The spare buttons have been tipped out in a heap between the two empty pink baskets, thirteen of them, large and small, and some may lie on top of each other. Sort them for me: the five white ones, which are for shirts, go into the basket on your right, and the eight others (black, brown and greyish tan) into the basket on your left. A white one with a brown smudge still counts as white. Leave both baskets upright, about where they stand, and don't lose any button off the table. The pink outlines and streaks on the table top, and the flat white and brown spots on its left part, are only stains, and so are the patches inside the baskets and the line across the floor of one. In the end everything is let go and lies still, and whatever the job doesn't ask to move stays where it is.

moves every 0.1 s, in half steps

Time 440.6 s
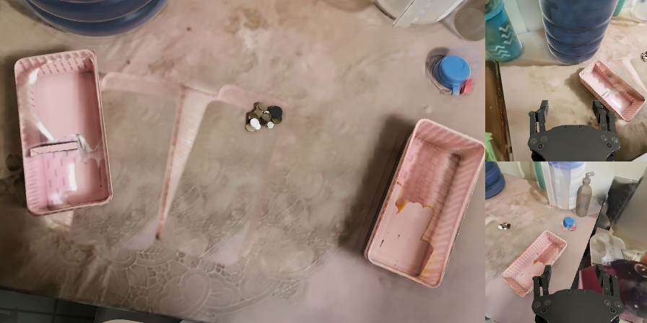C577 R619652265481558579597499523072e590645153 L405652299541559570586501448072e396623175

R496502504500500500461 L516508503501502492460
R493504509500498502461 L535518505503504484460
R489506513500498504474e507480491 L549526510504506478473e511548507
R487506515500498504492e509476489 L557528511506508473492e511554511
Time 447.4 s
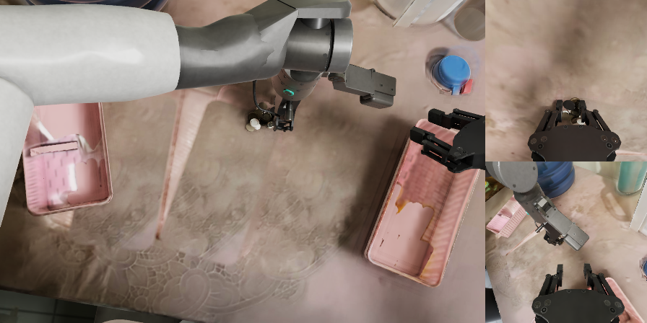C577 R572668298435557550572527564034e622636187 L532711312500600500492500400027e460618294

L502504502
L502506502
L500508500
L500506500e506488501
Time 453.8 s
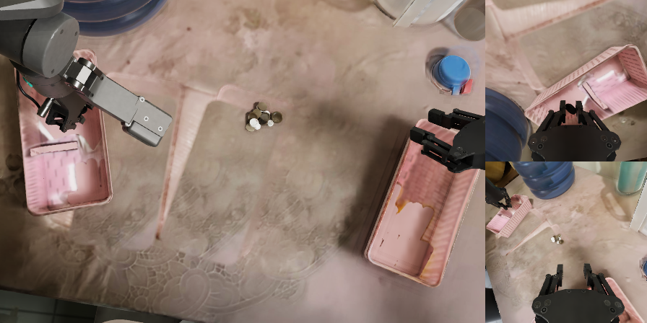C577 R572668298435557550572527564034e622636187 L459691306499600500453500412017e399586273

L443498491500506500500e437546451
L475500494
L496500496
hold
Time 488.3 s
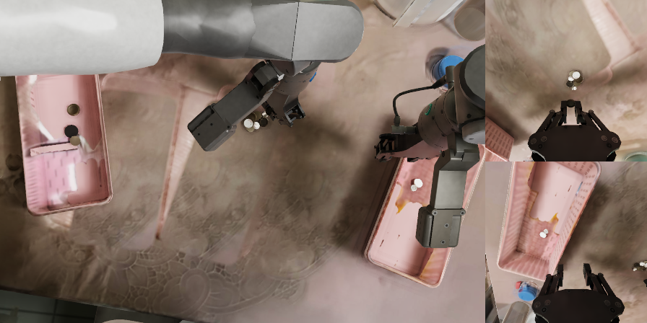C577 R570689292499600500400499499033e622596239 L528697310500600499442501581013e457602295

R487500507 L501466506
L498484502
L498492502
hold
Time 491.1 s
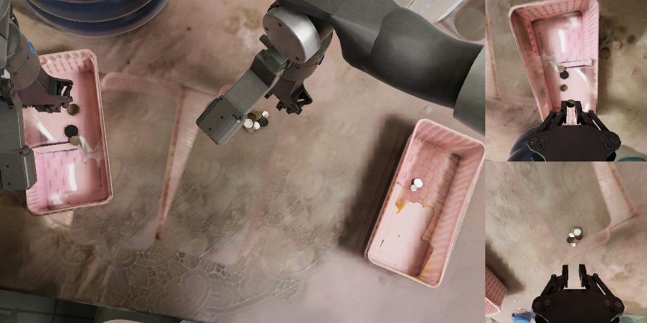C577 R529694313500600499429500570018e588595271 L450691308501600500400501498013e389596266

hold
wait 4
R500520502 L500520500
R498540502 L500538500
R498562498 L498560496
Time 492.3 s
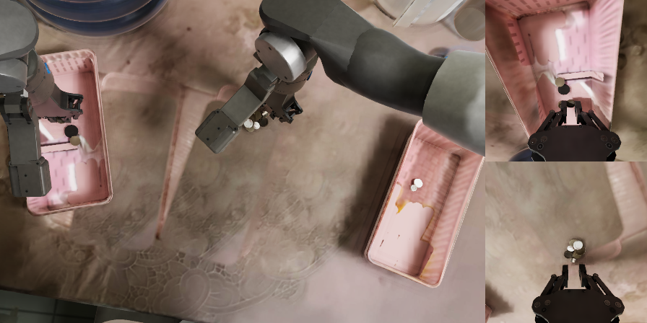C577 R529710314500600500429500570018e584604273 L450708308500600501400500499013e392601270

R500524498 L498514496e498520500
R500514500 L500504500498500500520
R498510498 L500500500498500500519
R495506494 L500488502500500500513
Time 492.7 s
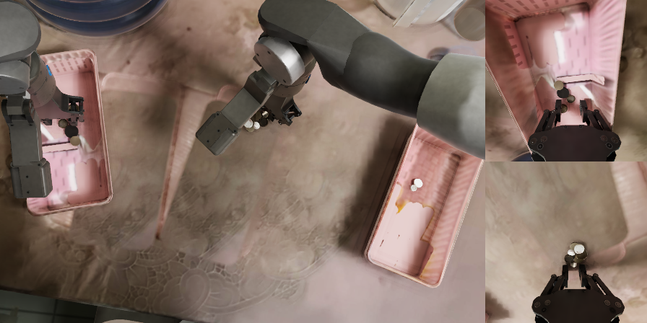C577 R529712314500600500429500570018e584605274 L450709308500600500400500499030e392602271

R493504493 L500478500
R495504494500500500490 L502448502
R496504496500500500490 L502426502
R498504496498498500494 L503428506
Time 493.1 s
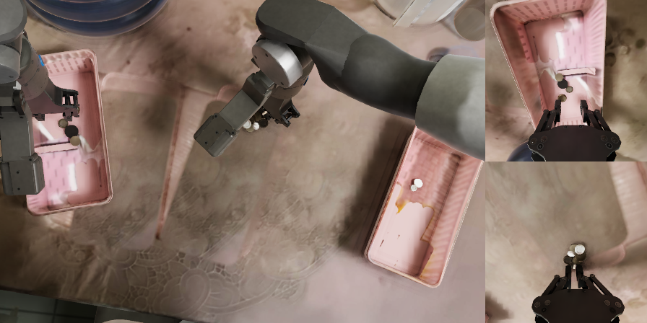C577 R528713314500600500429500570009e584605274 L450698307500600499400500498032e390600268

R498504496 L503440506
R500494498 L531458505
R500488498 L559472507
R500460498 L589484504
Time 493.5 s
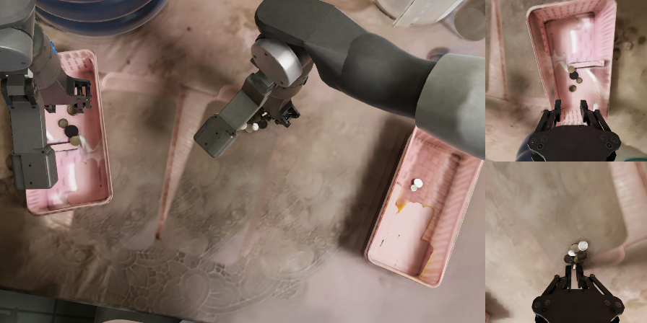C577 R528711313500600499428501570009e584604274 L458691308500600500400500498032e393596271

R500436500 L603488505
R498424504 L593492502
R496424502 L577494503
R498444502 L540496502e542474524
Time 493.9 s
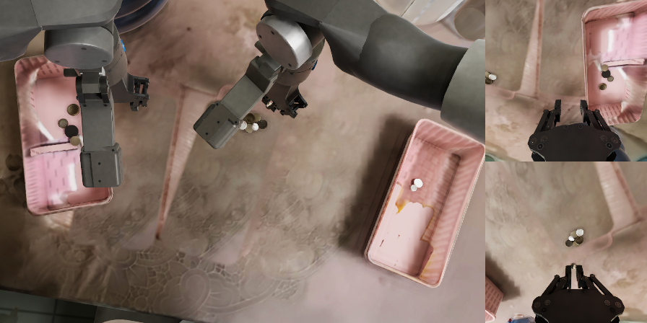C577 R528697313500600499428500570009e586597272 L475690308501600500400501499032e405594282

R498464502 L512498501e523470508
R500484500e496476498 L496498504
R498494500e494482499
hold
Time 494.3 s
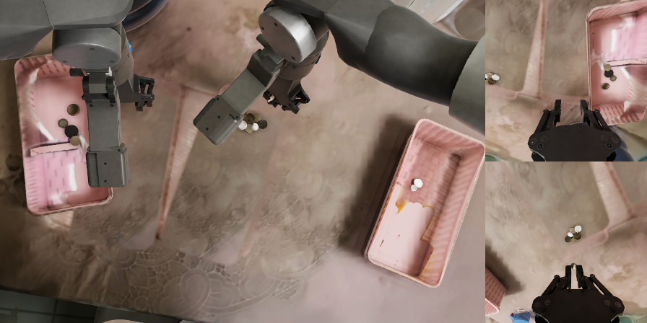C577 R528694313500600500429500570009e586593272 L476690308500600500400500499032e408590283

hold
hold
hold
R517494490500494500500 L516502501500488500490
R538490481500486500500 L532504499500476500490
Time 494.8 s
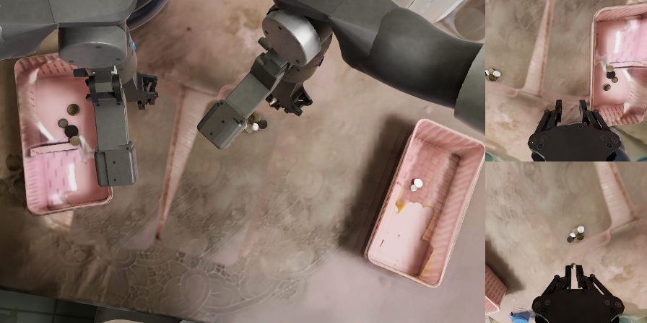C577 R531693312500600499426500567009e589592270 L478690308500600500400500492026e410590284

R568486470500478500500 L554504497500464500493
R581486461500472500500 L568506498500454500500e563492531
R596490451500468500500 L580508499500448500500e575496534
R602496447500464500500 L582508501500444502500
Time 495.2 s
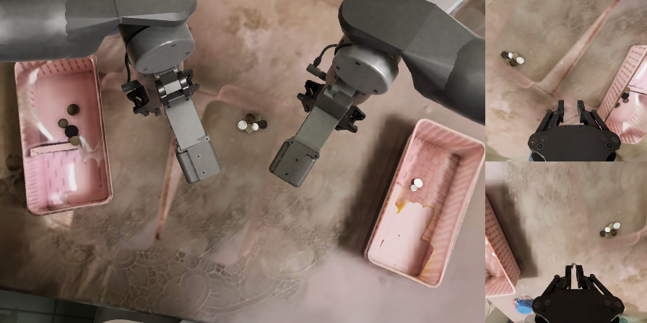C577 R548691304500600500413500549009e602588260 L492691308500600500410500456022e422590290

R609500442500464500500 L592504498500440500500
R613500440500462500500 L598502497500436500500
R611500440500464500500 L598500497500438500500
R605500443500466500500e579540391 L596502498500440498500
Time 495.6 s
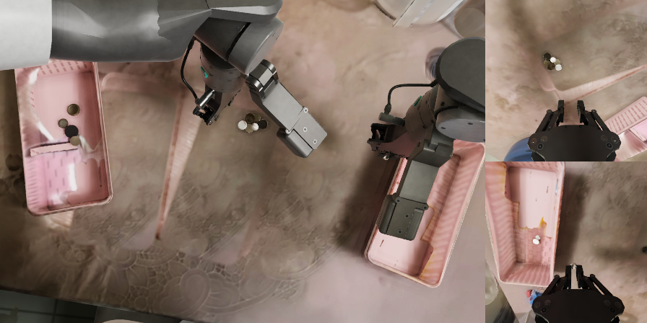C577 R571691292500600500402500521009e618588242 L511691308499600500441500419022e438595295

R594500450500468502500e567552394 L588508496500446498500
R582502455500472502500 L580512495500450498500
R565502464500478502500 L564514494500460498500
R552500471500484502500 L550514494498470498500
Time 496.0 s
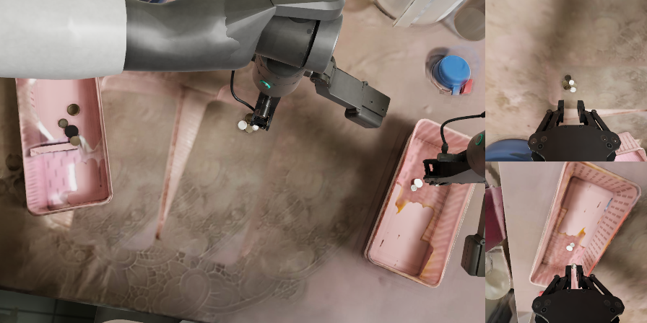C577 R587691283500600500400500501009e628595224 L525693308500600501472501404022e449604296

R527498486500492500500 L528510496498486498500
R508498497e505514490 L512504497e510500499
Re502512498 Le504492500
hold
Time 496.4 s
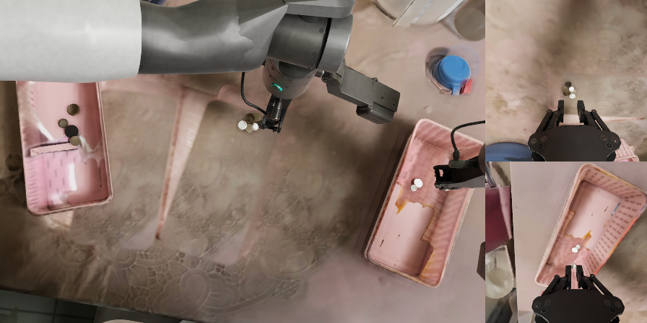C577 R589691282500600500400500499009e629598221 L527694308500600500475500403022e452606296

hold
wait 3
R500520500 L500520500
R500540500 L502540500
R498562498 L500560498
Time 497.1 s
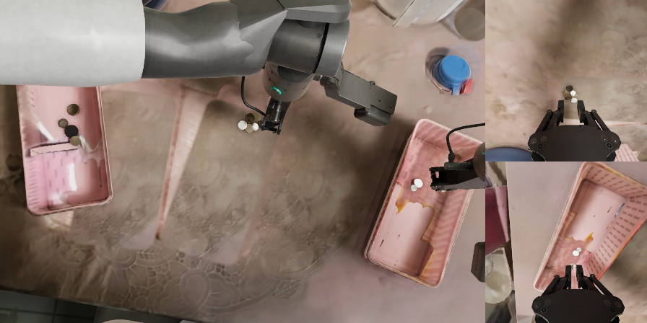C577 R589697283500600500400500499009e629599222 L528699308501600500475501403022e453609296

R498574498 L500568498
R499562494 L498562498
R499548494e499524512 L498550496e512520497
R500528498e501518506 L498534498e512506499
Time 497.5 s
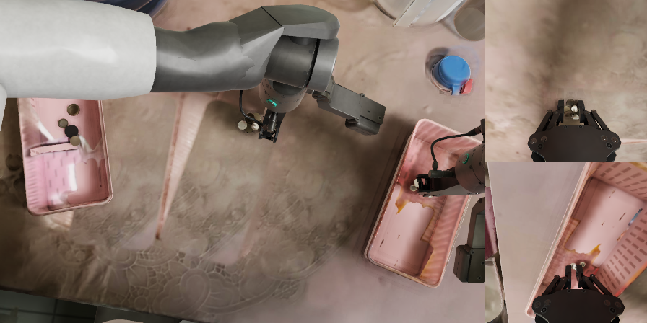C577 R590708282500600500400500499009e628603225 L528710308501600500475500403022e454614296

R498514500 L496522500
R498504502500500500525 L498512500
R498500502500500500525 L500508498
R498488502500500500517 L498506500
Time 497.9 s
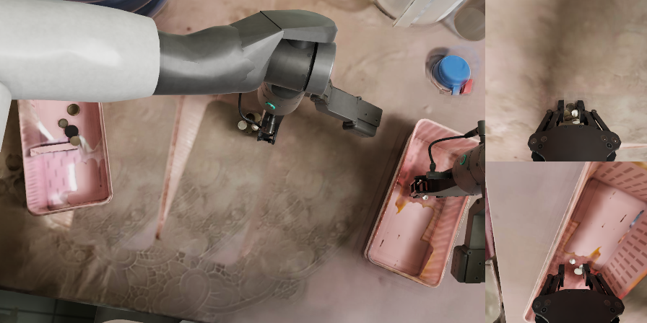C577 R589709282500600499400500499031e628604225 L528712308501600500475500403022e455615295

R498478502 L496504500
R498450504 L496504500500500502487
R498428504 L496504500500500502487e506488501
R499428508 L498504498500500500492e506484501
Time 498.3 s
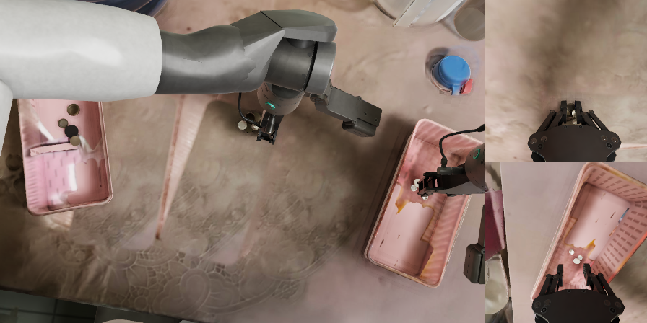C577 R589698281500600498400500500033e629601223 L528712308500600500475500403013e456614295

R499440508
R481458512502488500500 L498494500
R464472519502480500500 L498488498
R454482520502476500500 L500460500500498500505
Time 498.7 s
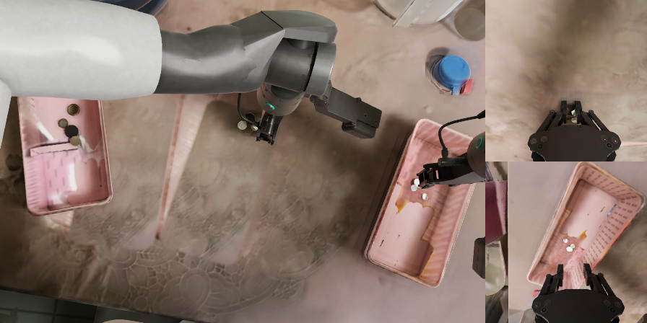C577 R585691284500600499400500491033e628598224 L527711308500600500475500403013e456612296

R456486520502474502500 L500436502
R473492512502484500500 L502424504
R490498505 L502422504
R498502500 L502444504e502442496
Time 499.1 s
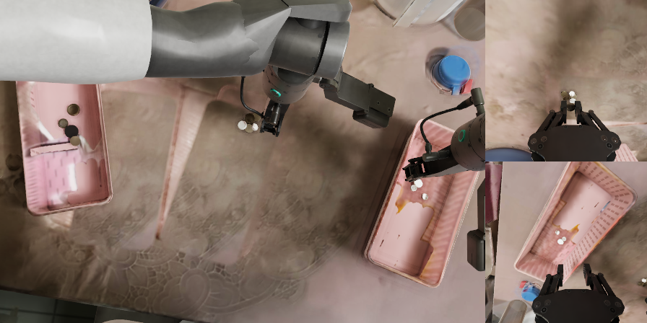C577 R581689286500600500402500482033e627597228 L527697307500600499475499403014e454604296

L502464504e504454496
L497484506
L500494500
hold
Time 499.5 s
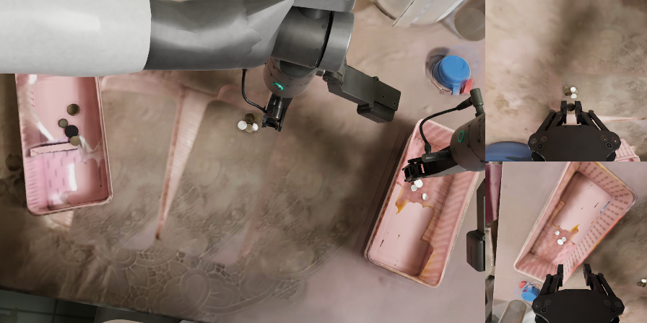C577 R581690286500600500402500482033e626597229 L527694308500600500475500403014e454599295

hold
R478500506500516500488 L476496496500512500500
R459502514500532500488 L449490494500524500500
R438504522500548500492 L416486499500536500500
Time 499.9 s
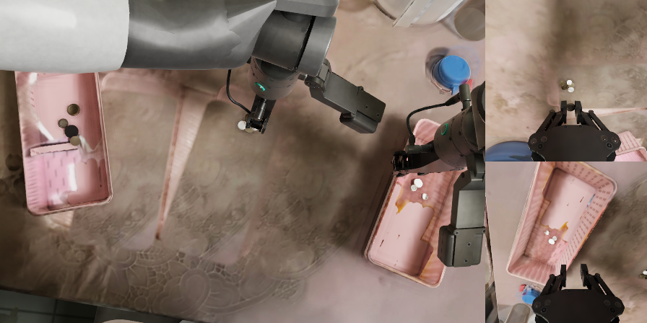C577 R574690288499600500400499500023e624596235 L521693307501600500462500407014e448594295

R424504529500562500500 L399484497500546500500
R408506532498572498500 L377490493500554502500
R399506537498578498500 L367494490500558502500
R391504538500582500500 L358498488500560500500
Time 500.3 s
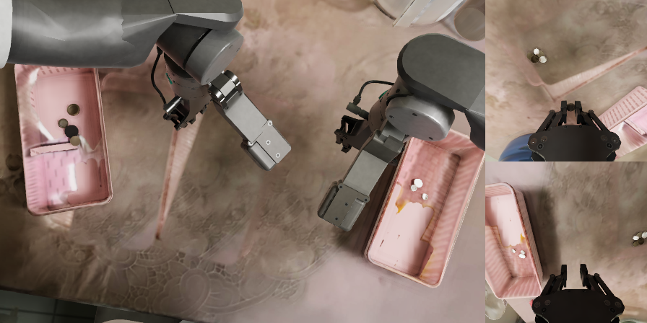C577 R557691294500600500411500547022e615594250 L500692306500600500431500427013e432585291

R387502540500586500500 L356498487498562500500e367494449
R387500538500582500500 L360498484498560500500e362516442
R389498538500580500500 L370500481496558498500
R399504535500574502500e419526557 L382500482496552498500
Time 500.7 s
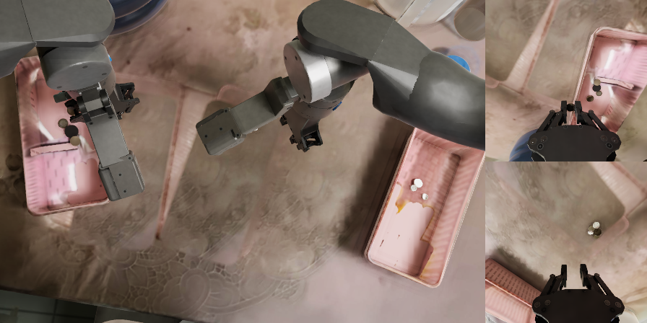C577 R532692302500600500463500593022e597599266 L467692304499600501404499473013e404586278

R406510532500566502500e424532547 L392500485498546498500e395544421
R430514526500552500500 L419498487498536496500e413556427
R442514521498542502500 L442500485495526494500
R469508511498522502500 L475498490498514496500
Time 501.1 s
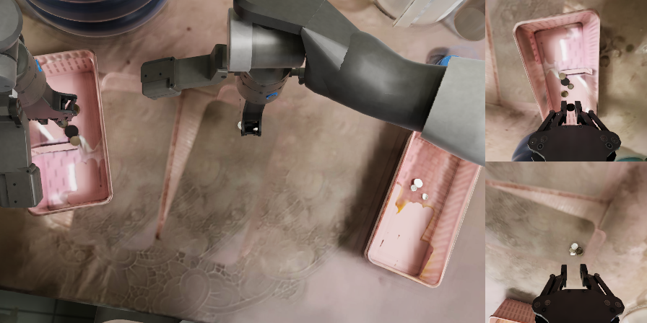C577 R518694307500600500498500600022e586606273 L451691303499600501400499499013e389593266

R488500503 L497498492
L505498493
L505500493
L505500493
L505500493
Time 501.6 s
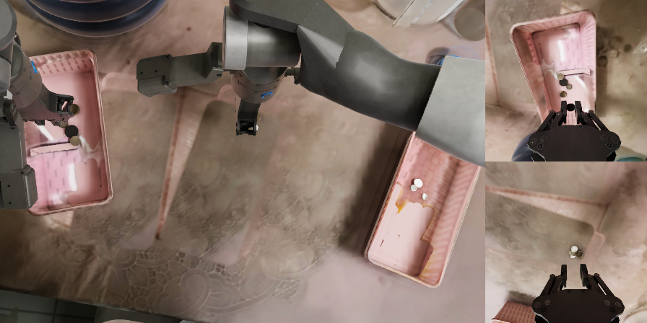C577 R517694307499600500499500600022e585607273 L450691303499600501400499499013e389593264

L506500495
L504500496
hold
hold
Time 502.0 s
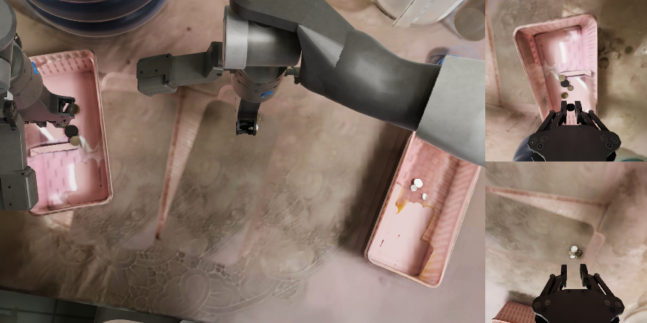C577 R517694307499600500499500600022e585607273 L451691302500600500400500499013e389593265

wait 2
R498520504 L500520500
R497540506 L500538500
R494562503 L496562498
R494572501 L498574498e506548520
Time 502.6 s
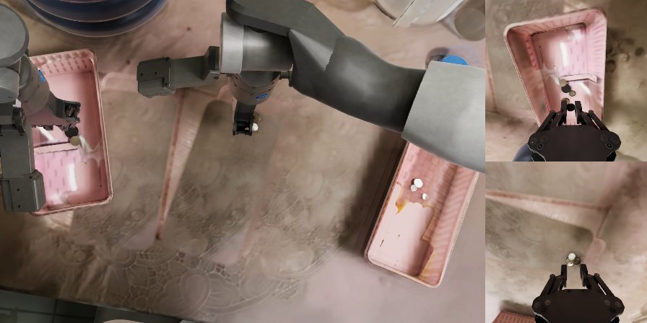C577 R516702308499600500499500600022e584612274 L451700303500600501400500500013e390595267

R498564498 L495564494e501550514
R500552498 L499548494
R500534498 L500528500
R500524496 L500514502
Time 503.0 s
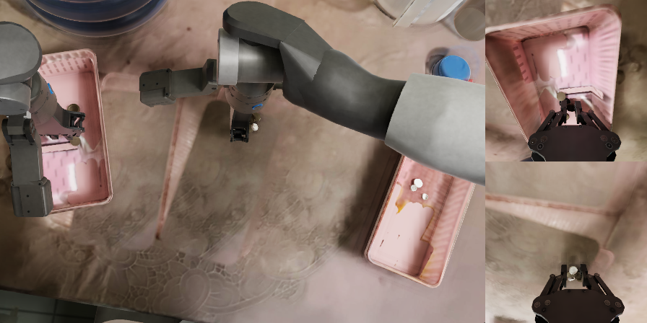C577 R516711308499600500499500600022e582617274 L451708302500600500400500499013e390601269

R500516498e492496503 L500506502500500500520
R500512498e492492505 L500502502500500500520e498512498
R506504501 L500490502500500500513e493510493
R506502501 L500478500
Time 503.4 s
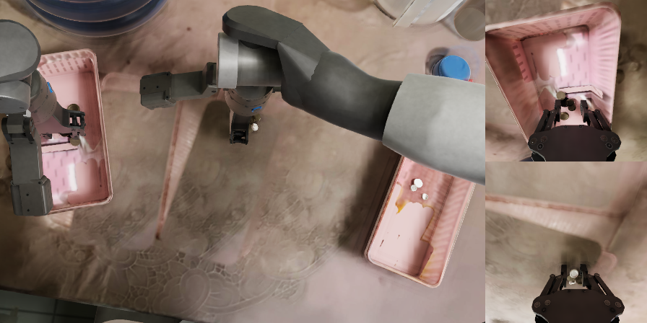C577 R516712308499600499499501600022e581617274 L451707302500600500400500499032e390602268

R504502502500500498488 L502452500
R502504500500500498488 L502428504
R502502500500500500493 L503430508
L503440508
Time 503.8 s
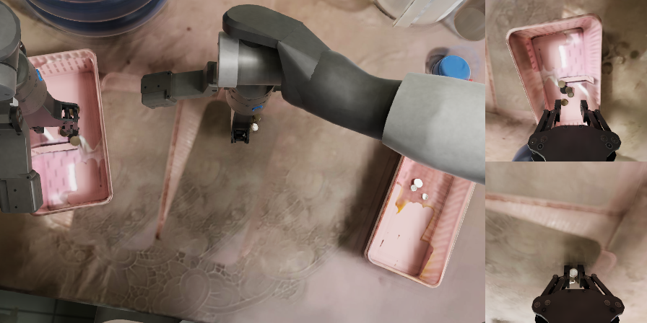C577 R517713308500600499500501600013e581616274 L451695301500600499400500499032e388600265

R502494498 L517458507502520500500
R498488498 L531470509502540500500
R500460500e502462504 L539482509502548500500
R500438502e506446503 L539488509502548500500
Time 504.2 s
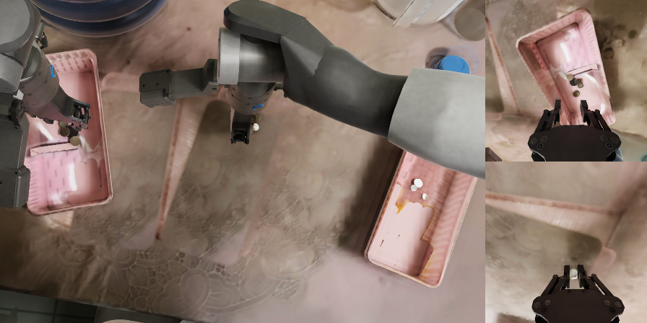C577 R516707308499600499499501600013e582612274 L457690302500600500404501526032e390597268

R505426508 L523494506500526500500
R504428502 L506498503e513480511
R500446502 Le508478505
R500468504 L498498504
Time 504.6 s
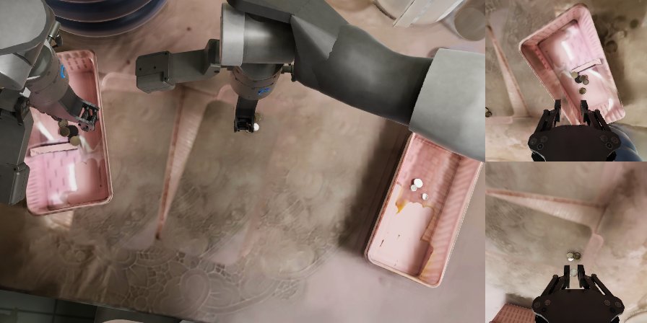C577 R517695308500600499499501600013e583604274 L459690302501600499406501533032e393594270

R500486500
R500494500
hold
hold
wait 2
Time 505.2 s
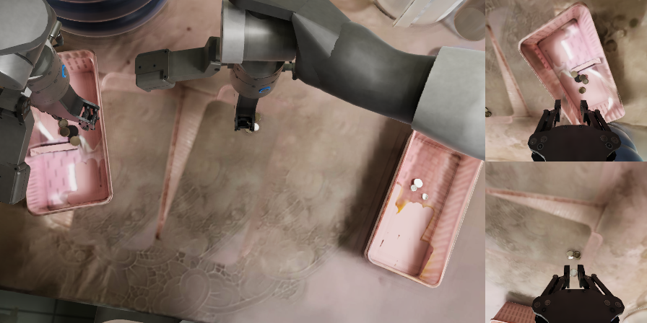C577 R517694308500600499499501600013e584602273 L459689303500600499406501533032e393594271

R523494490500484500500 L518502502502506500488
R546490480500470500500 L538504503502514500488
R578488471502456498500 L564504500500522500492
R593488460502444498500 L578506501498526500500
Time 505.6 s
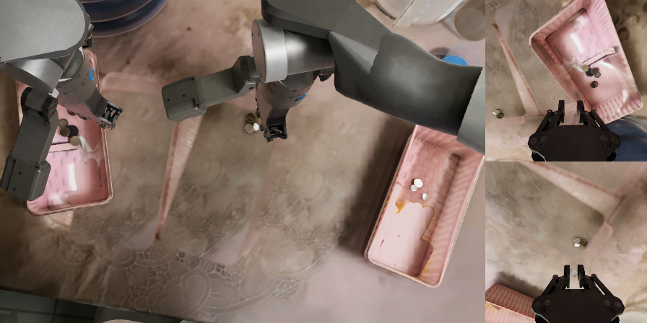C577 R528692304499600500473500596013e593596268 L468690303500600500410500543021e400593277

R612494450500434498500 L595508502498530500500
R622500445500428500500 L603508503500534500500
R631502442500426498500 L609504502500536500500
R633500438500422498500 L613502502500536500500
